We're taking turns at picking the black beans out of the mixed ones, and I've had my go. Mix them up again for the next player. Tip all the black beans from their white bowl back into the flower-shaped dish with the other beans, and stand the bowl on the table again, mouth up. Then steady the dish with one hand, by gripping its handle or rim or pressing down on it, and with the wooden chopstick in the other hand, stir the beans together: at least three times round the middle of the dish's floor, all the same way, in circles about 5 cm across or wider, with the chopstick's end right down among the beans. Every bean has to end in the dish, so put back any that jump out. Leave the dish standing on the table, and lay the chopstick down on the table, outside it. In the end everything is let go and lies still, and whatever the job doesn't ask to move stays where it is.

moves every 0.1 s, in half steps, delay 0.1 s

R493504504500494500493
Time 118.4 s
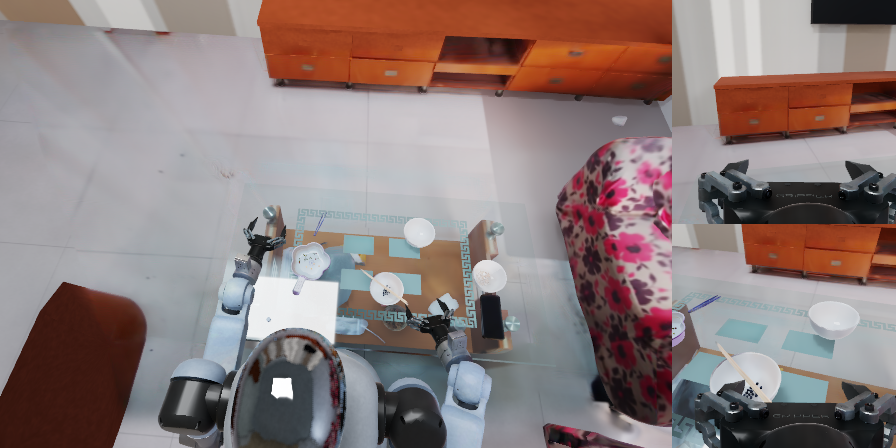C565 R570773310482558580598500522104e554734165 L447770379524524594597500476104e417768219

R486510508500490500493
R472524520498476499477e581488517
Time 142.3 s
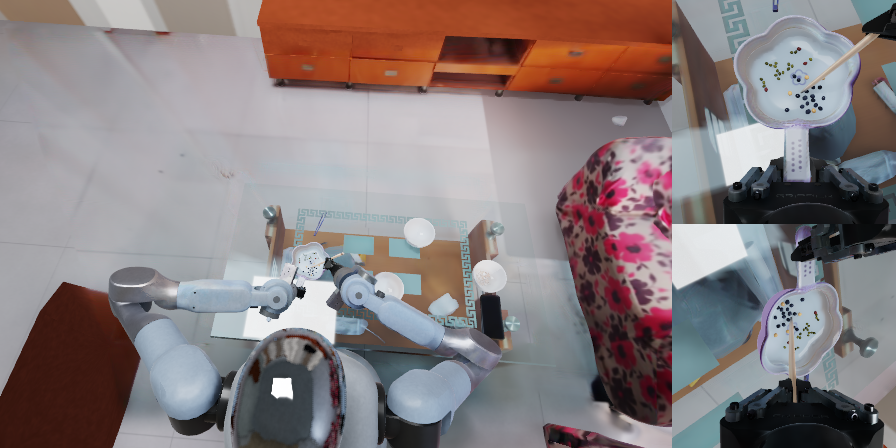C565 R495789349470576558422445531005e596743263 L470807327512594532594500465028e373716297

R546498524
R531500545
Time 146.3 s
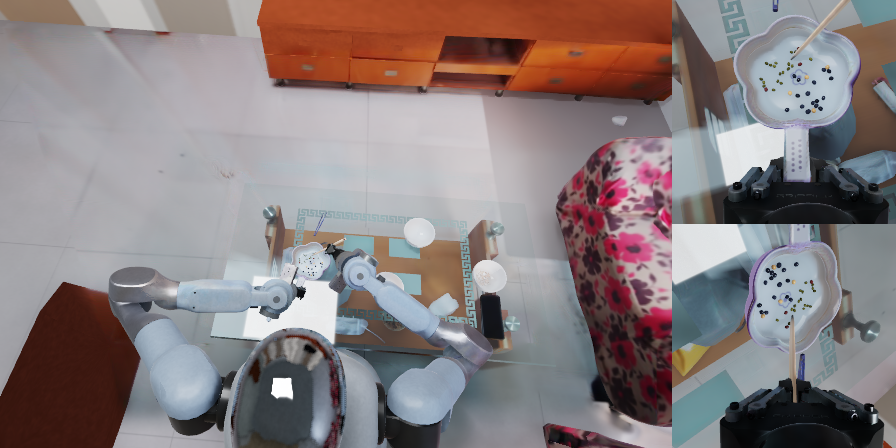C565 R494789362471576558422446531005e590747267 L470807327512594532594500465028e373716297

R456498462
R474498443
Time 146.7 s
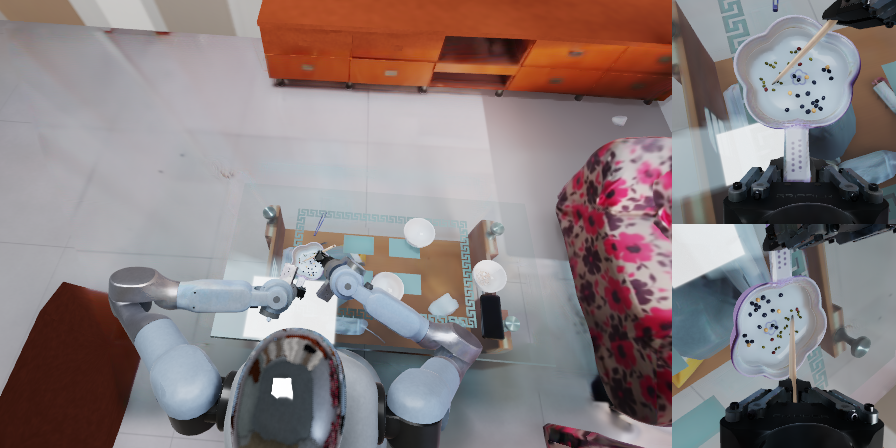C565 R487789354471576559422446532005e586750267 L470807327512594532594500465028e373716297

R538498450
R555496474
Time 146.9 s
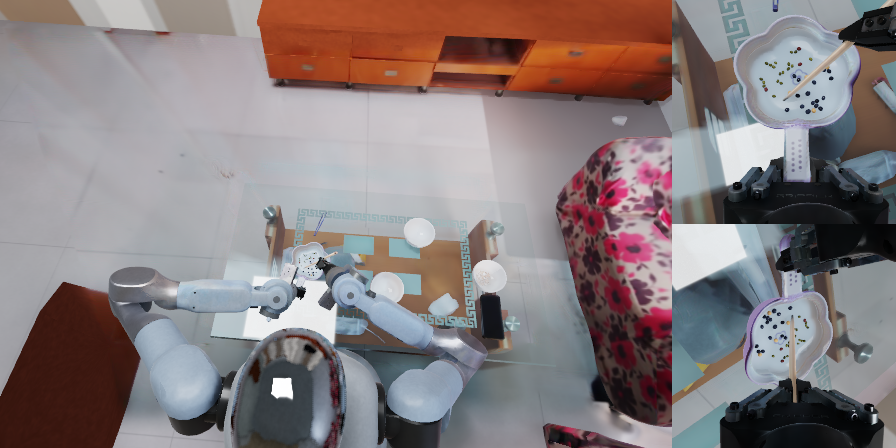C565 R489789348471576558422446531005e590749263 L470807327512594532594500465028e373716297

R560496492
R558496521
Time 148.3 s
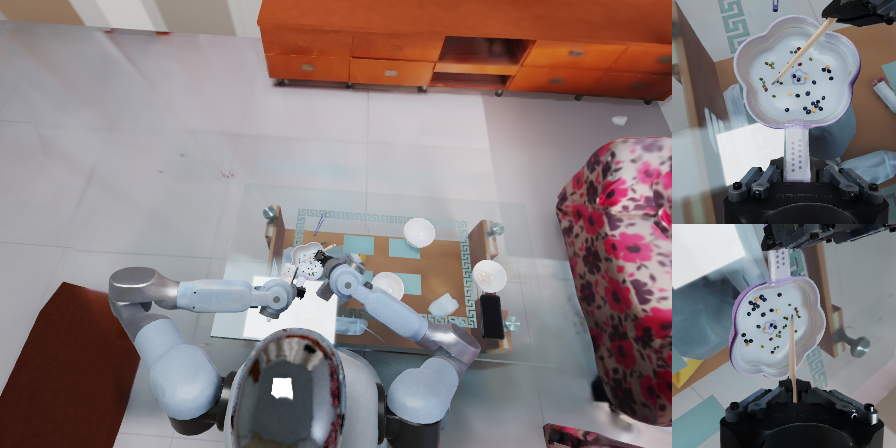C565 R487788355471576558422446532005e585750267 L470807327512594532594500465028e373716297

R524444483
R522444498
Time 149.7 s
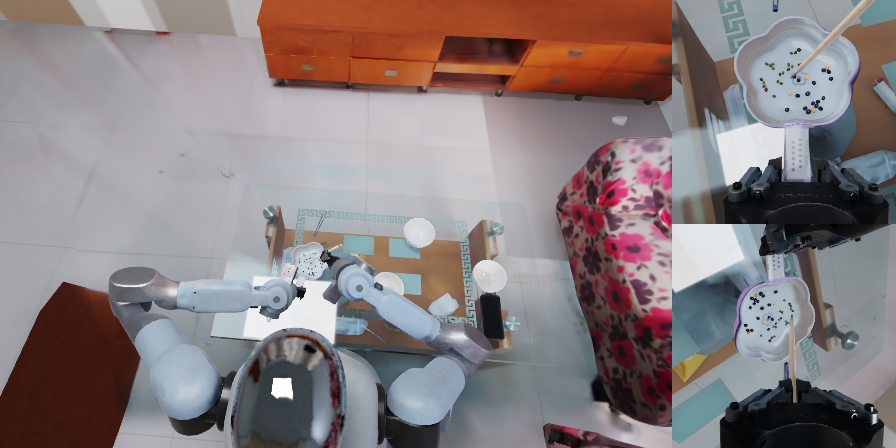C565 R491776351469576557423445533005e590746268 L470807327512594532594500465041e373716297

R547508518473510514496e528472505 L500500500500500500510
R562510528469514517496e534466503 L499488498
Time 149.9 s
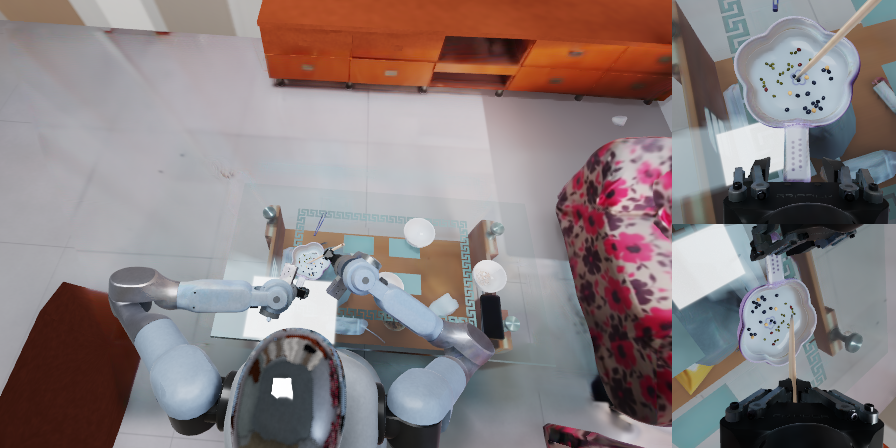C565 R494777351467580550427444539005e592744268 L470807327512594532594500465059e373716297

R566516527466516520496 L496478495
R568522527466516518496 L496446493500500500506
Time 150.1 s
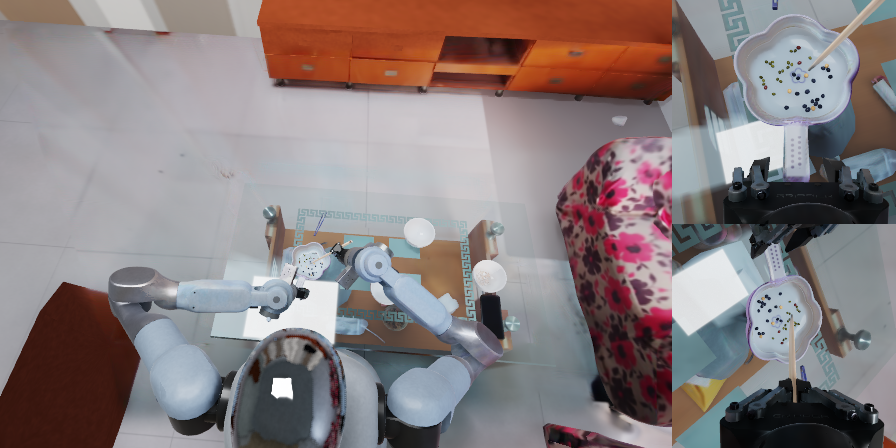C565 R499778353463583542433445549005e595741268 L470806326512594531594500465060e373715297

R567526525466516518496 L494424487500500500506e489462505
R568528521464516518496e523472502 L499406490504502499520
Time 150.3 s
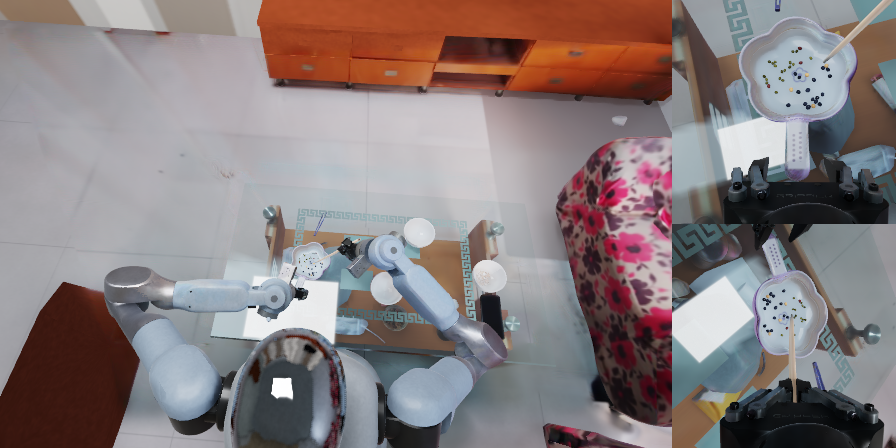C565 R505780354458585533440447560005e597739268 L469801324512595530594500465063e371713297

R569530518464516518496e524468506 L496400487504502499517
R567532519464516518496 L500422492504500499519
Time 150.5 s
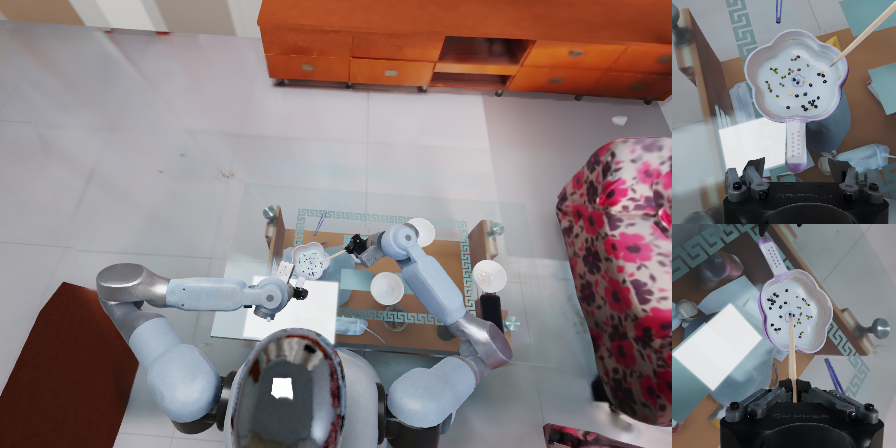C565 R511782355453585523447452569005e599737268 L468792323511595530594500465075e370708297

R564534513462516519496 L500448500504500499512
R563534511464518518496 L500476500502500499507e499468511
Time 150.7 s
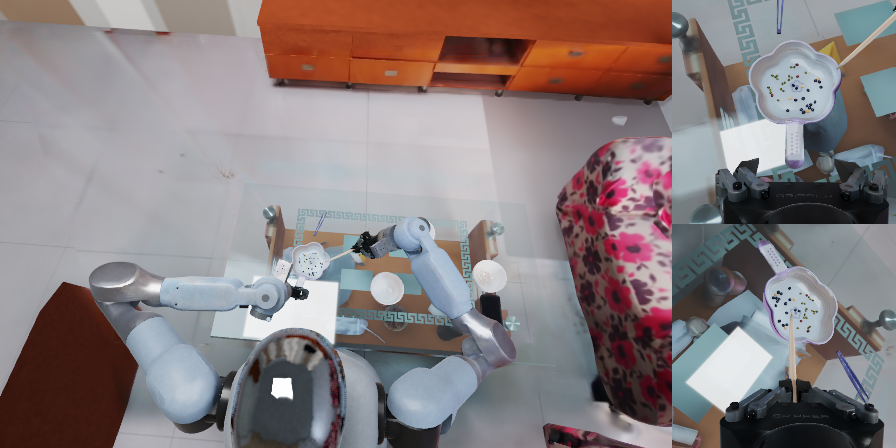C565 R517785356447584514454458578005e600736268 L468785322512594531594500465086e369705297

R558534509464516520496e511476516 L499488504e501466512
R555538503462514521496e510470522 L499496502
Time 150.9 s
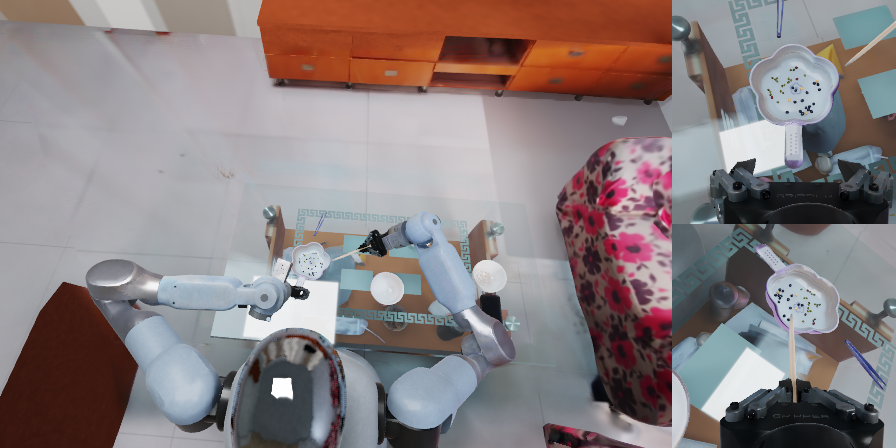C565 R521788357443582508459464584005e600735269 L468783322512594532594500465090e369703298

R564542505461516517496
R553550498462516519496
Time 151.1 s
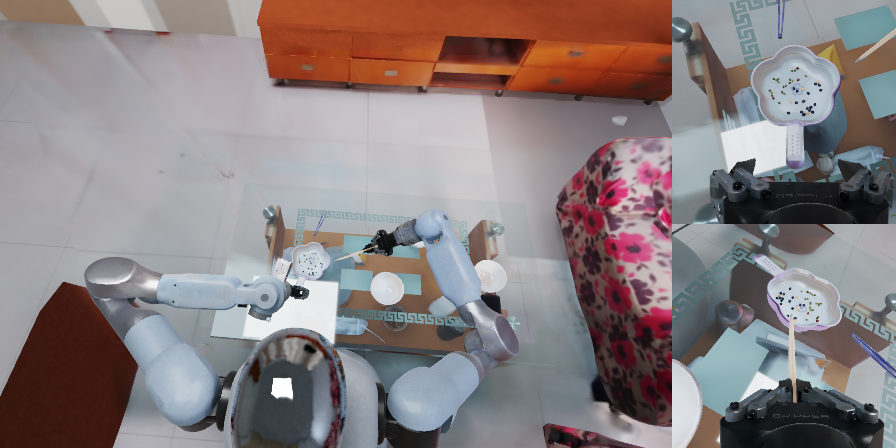C565 R525790357436577499466472590005e601732271 L467783322512594532594500465090e369701299

R543556496462516521496 Le503474512
R536560494467514515496e482494534 Le504468513
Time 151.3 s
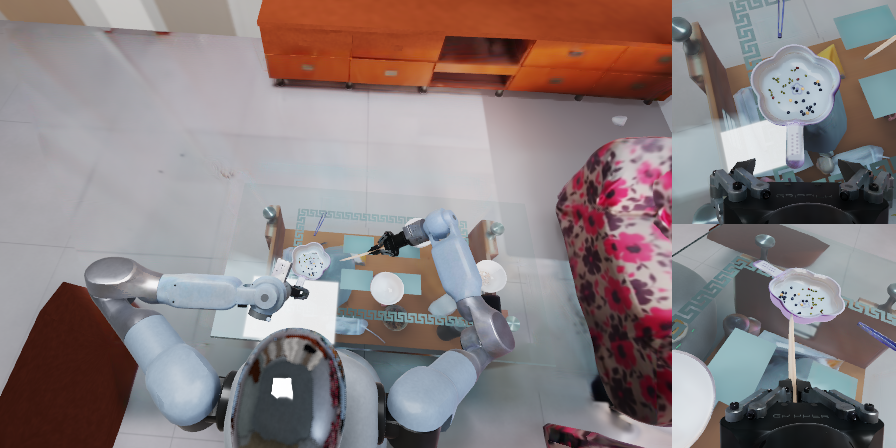C565 R531796356429570491473486595005e599733275 L468783322512594532594500465090e369700299

R529560498475512513496e483488536
R524554497485506506496
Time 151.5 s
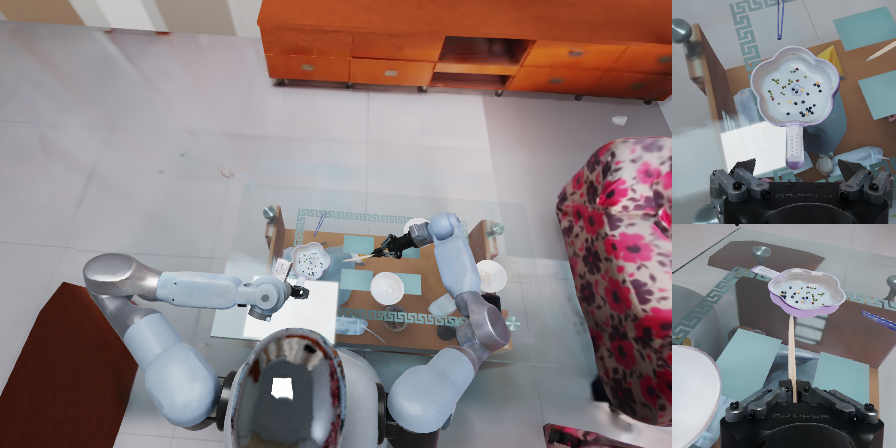C565 R534801355424564487478495597005e596733278 L468783322512594532594500465090e370698300

R513546496490504501496
R504526499 Le505472511
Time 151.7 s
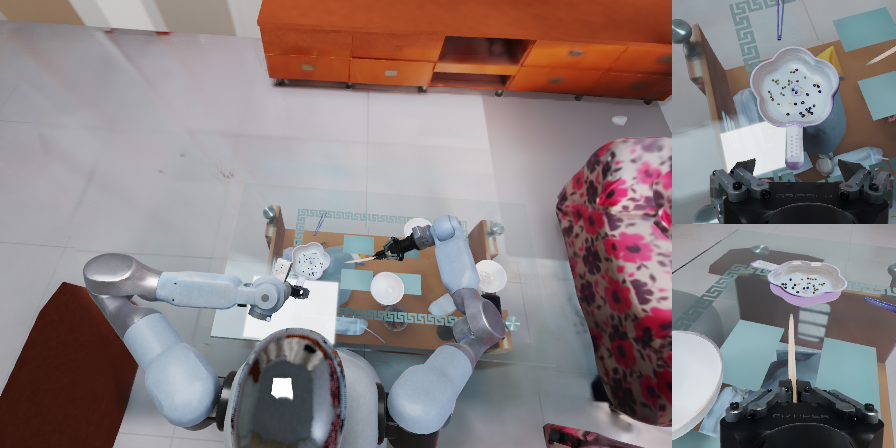C565 R536806355423562485480499598005e594733280 L468783322512594532594500465090e370698300

R500514500e504482513 Le506468513
R500506500500500500520e511476511
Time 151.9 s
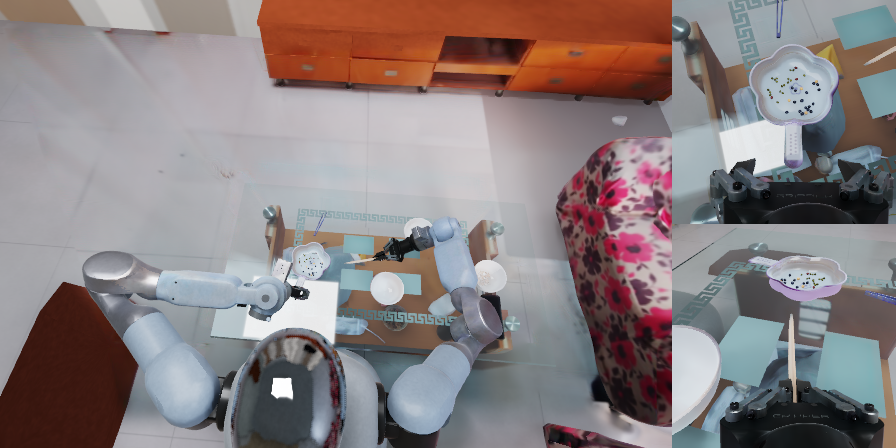C565 R536808355423562485481500598005e593733281 L468783322512594532594500465090e370696301

R508506498499500498520
R506504498500500500515
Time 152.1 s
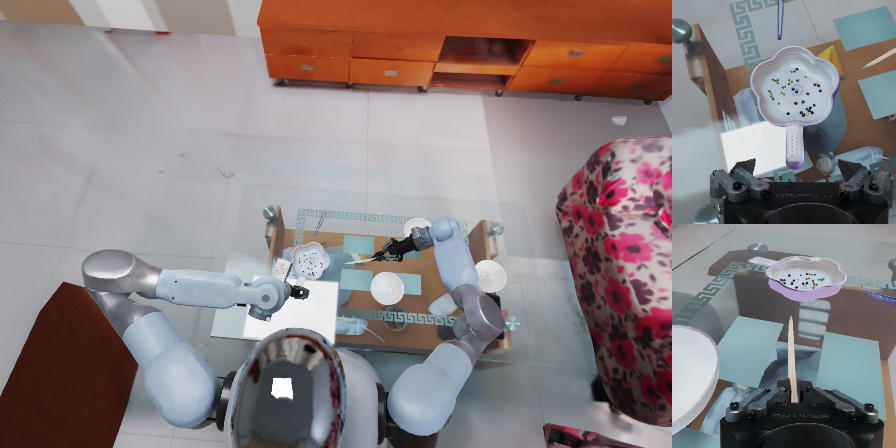C565 R535809355422561485481500598008e594731282 L468783322512594532594500465090e370695301

R504502501 Le504482505
Le504484505
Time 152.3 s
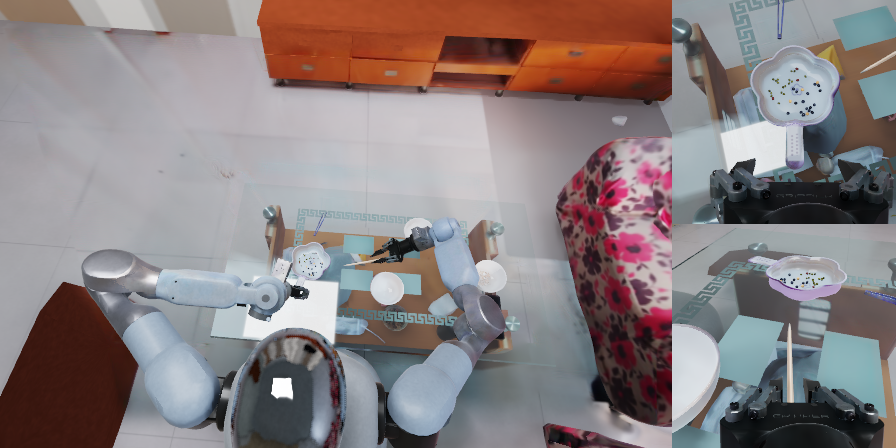C565 R536809355422561485481500598023e595730282 L468783322512594532594500465090e370694302

hold
hold
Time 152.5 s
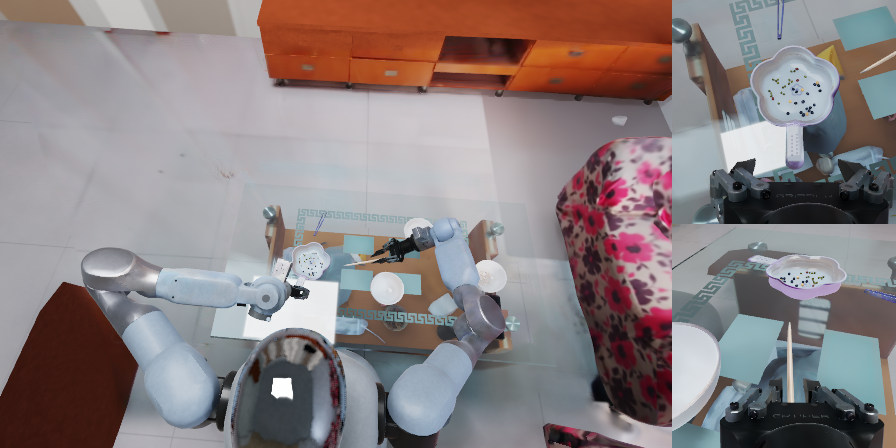C565 R536809355422561485481500598023e595730282 L468783322512594532594500465090e371693302

hold
R499490498
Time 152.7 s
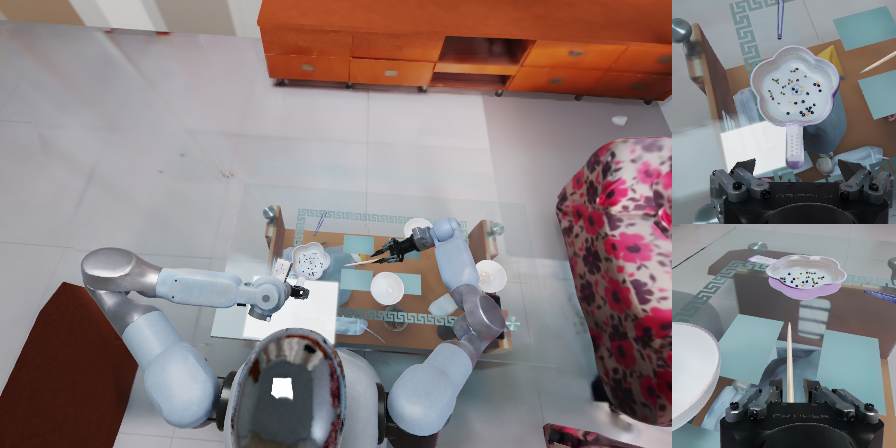C565 R536809355422561485481500598023e595730282 L468783322512594532594500465090e371693302

R500478500
R502448501500500500508
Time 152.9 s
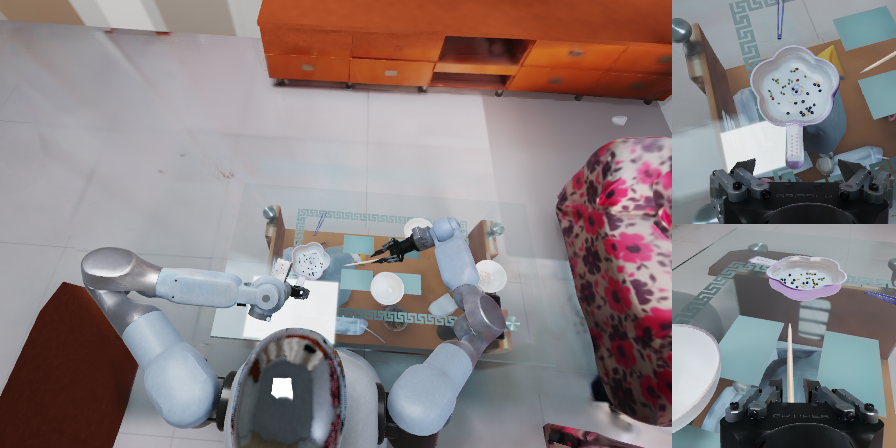C565 R536808355422561485481500598023e595730282 L468783322512594532594500465090e371693302

R502422501500500500508e539454491
R507412504502500499528e542444493
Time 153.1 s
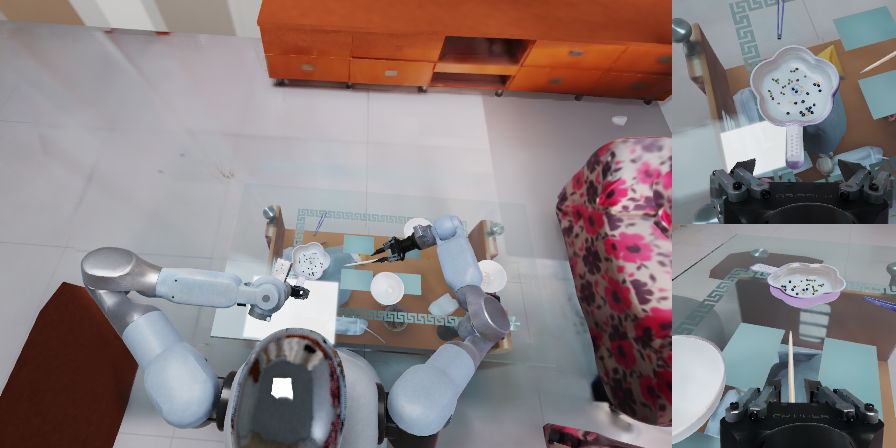C565 R536802355422561485482501598027e598727281 L468783322512594532594500465090e371693302

R513420501501498498524
R510444499502498499532
